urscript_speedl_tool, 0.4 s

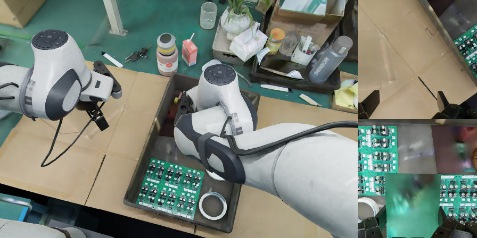R 84 809 340, -1 100 0, 27 1 96, 75. L -257 739 386, 0 100 1, 60 1 -80, 88. Camera 974, 0 89 46, 100 0 0

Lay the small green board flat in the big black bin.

speedl(in_tool([0.078, -0.018, 0.120, 0.00, 0.00, -0.01]), a=5) # right
rq_move(152) # right
speedl(in_tool([-0.002, -0.007, -0.001, 0.00, 0.00, 0.00]), a=5) # left
rq_move(1) # left
